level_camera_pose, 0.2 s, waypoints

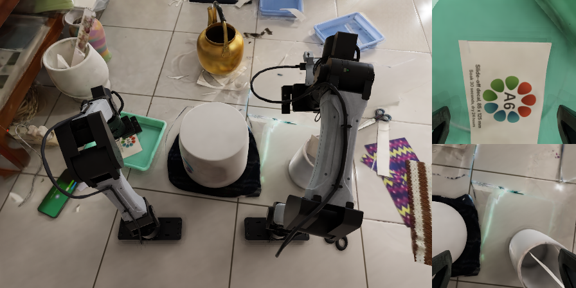R 223 559 403, 1 90 44, 100 -1 0, 98. L -359 830 452, -8 99 13, 87 0 49, 98. Camera 864, -2 89 46, 100 2 0
R556640351501590544600499500098 L410707363492599513587500549098

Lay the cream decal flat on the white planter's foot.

L411709363493599514588500547098
